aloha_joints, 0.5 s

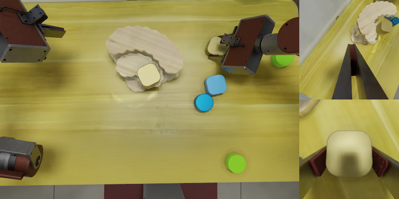R joints 1 96 -64 -64 5 -13 111, 573 -158 22, 19 46 -87, 93 -38 0, 58. L joints -124 -91 100 -105 -34 116 21, 558 276 201, 18 -47 -86, -81 -57 14, 0. Camera 377 50 742, 4 1 -100, 1 -100 -1
[-2.160, -1.591, 1.751, -1.828, -0.601, 2.031, 0.366, 0.00, 0.018, 1.684, -1.119, -1.124, 0.092, -0.225, 1.936, 0.69]

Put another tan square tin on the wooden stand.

[-2.160, -1.591, 1.751, -1.828, -0.601, 2.031, 0.366, 0.00, 0.124, 1.684, -1.122, -1.198, 0.114, -0.243, 1.961, 0.53]
